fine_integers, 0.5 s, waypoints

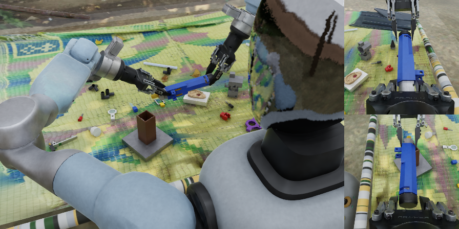R 565 -134 251, -6 54 -84, 99 -5 -10, 44. L 575 13 233, -9 -82 -57, -100 8 4, 36. Camera -243 272 883, 71 -24 -66, -32 -95 0
56524,-13383,25069,-19451,-17960,-4651,4374,57508,1326,23299,15705,-16654,7767,3589

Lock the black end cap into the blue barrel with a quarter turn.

56586,-16998,27015,-19926,-18050,-5043,4390,57570,1832,24215,15796,-18301,7307,0
